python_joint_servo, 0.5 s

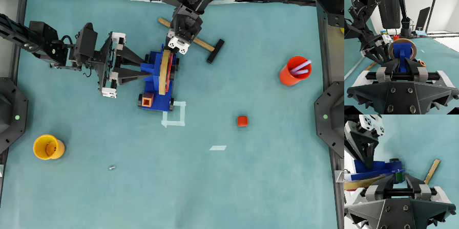R joints -34 33 1 44 55 -44, 182 7 37, -38 45 -81, 85 -16 -49, 31. L joints 34 23 55 42 -75 -8, 106 65 87, -12 -99 -11, -99 12 0, 12. Camera -151 8 782, 21 -1 -98, 1 -100 1
right.servo_j([-0.599, 0.576, 0.015, 0.777, 0.951, -0.771])
right.gripper.move(0.031)
left.servo_j([0.589, 0.406, 0.954, 0.731, -1.302, -0.145])
left.gripper.move(0.012)

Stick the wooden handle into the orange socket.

right.servo_j([-0.609, 0.434, 0.039, 0.564, 0.960, -0.580])
right.gripper.move(0.032)
left.servo_j([0.585, 0.406, 0.955, 0.731, -1.302, -0.145])
left.gripper.move(0.000)
